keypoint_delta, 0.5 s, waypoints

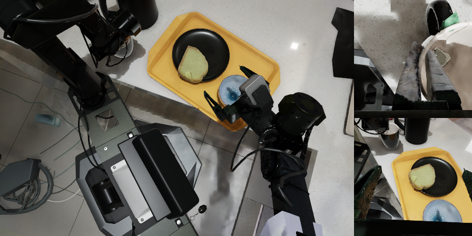R 115 545 196, -54 31 78, 81 -3 58, 100. L -228 738 394, -27 86 42, 77 -6 63, 9. Camera 812, 0 98 20, 100 0 0

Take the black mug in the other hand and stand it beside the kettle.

R499513501498506497507512500 L501501500514498513482500487
